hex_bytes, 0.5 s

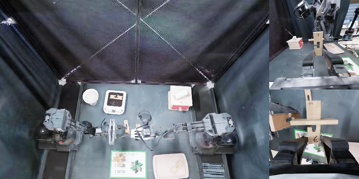R 33 1062 190, -27 96 5, 96 27 4, 27. L -36 1091 230, 100 -7 -1, -1 0 -100, 28. Camera 1257, 0 90 43, 100 -1 0

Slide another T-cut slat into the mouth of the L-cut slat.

800800800800800800FFF81A7FE83B800800800FFF
